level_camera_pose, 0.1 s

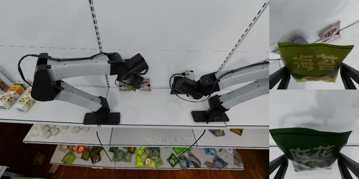R 295 532 518, -6 56 83, 100 6 3, 90. L -7 470 489, 15 79 60, 91 12 -39, 86. Camera 617, 1 74 67, 100 -2 0
R574633379494556583600506503090 L498618372515579560591512461086

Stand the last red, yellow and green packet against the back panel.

R579633382498549587600506499087 L499621373510577564593515467082
